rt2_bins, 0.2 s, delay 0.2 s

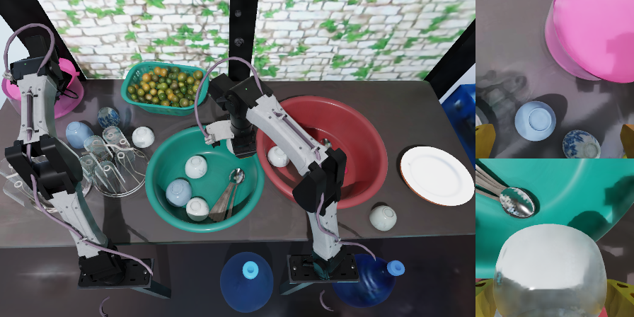R 334 -64 208, 20 -1 -98, 96 20 20, 73. L 489 529 234, 35 57 -74, 93 -29 22, 93. Camera -130 -28 891, 50 -3 -86, -3 -100 2

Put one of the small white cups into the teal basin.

0 129 147 95 118 140 152 121 128 128 128 128 128 128 0
